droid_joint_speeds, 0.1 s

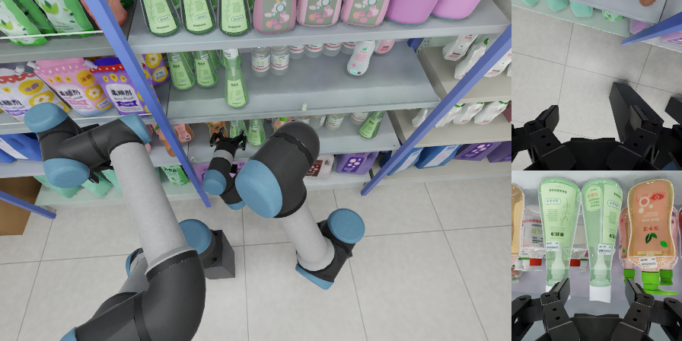R joints -132 -60 125 -213 -146 207, 415 110 186, 93 -20 -30, 21 98 -1, 67. L joints -155 -120 117 -86 -89 11, 189 490 301, -2 0 -100, 25 -97 -1, 85. Camera -199 38 1029, 45 -1 -89, -7 -100 -2

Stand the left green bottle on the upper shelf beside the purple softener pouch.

[-0.06, 0.05, -0.10, 0.05, -0.02, 0.01, 0.21, 0.00, 0.00, 0.00, 0.00, 0.00, 0.00, 0.00]
